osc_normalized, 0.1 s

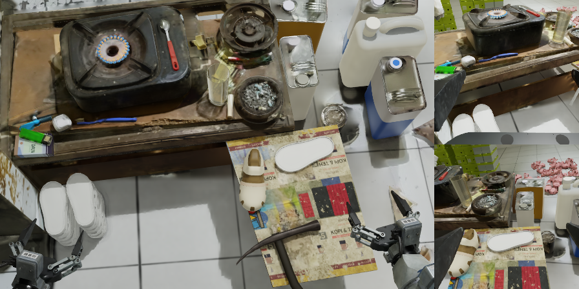R 440 -320 287, 92 23 -31, 21 -97 -11, 101. L 420 321 278, 92 -28 -28, -29 -96 1, 101. Camera 138 14 1405, 36 -2 -93, -6 -100 0

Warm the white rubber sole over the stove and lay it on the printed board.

[0.054, 0.038, -0.051, 0.059, 0.089, -0.039, -1.00, 0.000, 0.000, 0.000, 0.000, 0.000, 0.000, -1.00]
